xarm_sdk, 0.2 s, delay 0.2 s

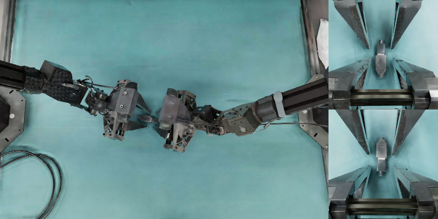R -17 9 14, 16 70 -70, 97 -23 -1, 36. L -10 49 19, -17 -71 -69, -97 24 0, 34. Camera -154 4 794, 21 -1 -98, -2 -100 1
right.set_servo_cartesian([-17.4, 8.6, 13.8, -179.4, -45.9, 76.1])
right.set_gripper_position(485)
left.set_servo_cartesian([-10.2, 49.1, 18.7, 179.9, -46.8, -103.7])
left.set_gripper_position(462)

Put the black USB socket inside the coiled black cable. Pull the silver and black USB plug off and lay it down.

right.set_servo_cartesian([-16.4, 13.1, 16.0, -178.6, -46.4, 75.1])
right.set_gripper_position(489)
left.set_servo_cartesian([-10.2, 49.2, 18.8, 180.1, -46.9, -103.9])
left.set_gripper_position(469)
